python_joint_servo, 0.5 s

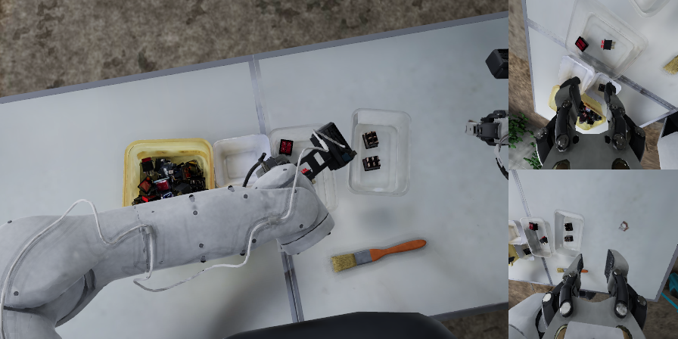R joints -75 -7 69 -101 4 15 54, 406 -425 191, 36 17 -92, -5 -98 -20, 41. L joints 11 -89 11 -84 31 24 -70, 386 -81 141, 34 -8 -94, -86 -42 -28, 40. Camera 204 2 1078, 22 -4 -97, -18 -98 0
right.servo_j([-1.305, -0.126, 1.209, -1.767, 0.065, 0.263, 0.947])
right.gripper.move(0.041)
left.servo_j([0.191, -1.546, 0.183, -1.474, 0.534, 0.427, -1.216])
left.gripper.move(0.040)

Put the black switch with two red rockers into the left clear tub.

left.servo_j([0.149, -1.519, 0.210, -1.514, 0.484, 0.449, -1.198])
